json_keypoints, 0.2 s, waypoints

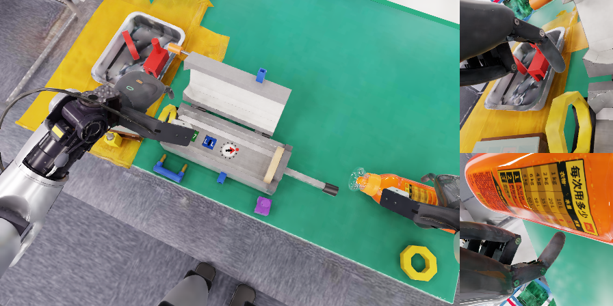R 491 -302 52, 2 -14 -99, 100 9 1, 92, tips 45 73 148, 59 160 151, 32 95 72, 10 104 72, -13 111 70. L 385 353 112, 3 0 -100, -100 -4 -3, 91, tips 50 -79 145, 49 -165 153, 18 -97 70, -3 -104 71, -18 -108 68. Camera 203 77 759, 25 12 -96, 45 -89 0
{"right": {"points": [488.9, -284.6, 170.8, 435.5, -306.7, 51.6, 547.3, -296.6, 52.5], "thumb": [44.5, 73.5, 148.1], "index": [58.6, 159.8, 151.2], "middle": [32.3, 95.3, 71.7], "ring": [9.9, 104.0, 72.4], "little": [-13.2, 111.4, 70.1]}, "left": {"points": [382.0, 352.8, 232.1, 329.7, 351.4, 110.7, 440.5, 355.4, 113.5], "thumb": [50.2, -78.6, 145.4], "index": [49.1, -165.3, 153.1], "middle": [18.2, -96.7, 69.6], "ring": [-2.6, -103.7, 70.7], "little": [-18.5, -107.7, 67.7]}}

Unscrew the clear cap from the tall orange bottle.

{"right": {"points": [487.6, -283.9, 156.2, 439.6, -304.8, 37.3, 539.0, -296.2, 37.5], "thumb": [44.8, 78.9, 147.2], "index": [58.5, 159.3, 151.3]}, "left": {"points": [383.0, 354.6, 234.3, 328.8, 352.9, 112.7, 444.1, 357.6, 116.0], "thumb": [50.2, -79.0, 145.3], "index": [49.0, -164.7, 153.2], "ring": [-2.6, -103.7, 70.8]}}
